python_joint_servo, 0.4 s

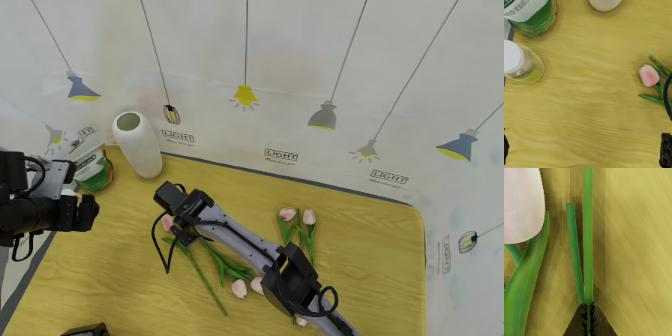R joints 56 152 141 -68 1 9, 307 149 21, 13 14 -98, 73 -69 -1, 5. L joints 15 69 82 -76 7 12, 257 359 270, 46 0 -89, 1 -100 1, 94. Camera 25 -14 895, 50 1 -87, 7 -100 2
right.servo_j([0.983, 2.661, 2.468, -1.180, 0.026, 0.164])
right.gripper.move(0.005)
left.servo_j([0.260, 1.208, 1.432, -1.325, 0.127, 0.215])
left.gripper.move(0.094)

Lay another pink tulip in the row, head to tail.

right.servo_j([0.977, 2.614, 2.515, -1.248, 0.033, 0.167])
right.gripper.move(0.000)
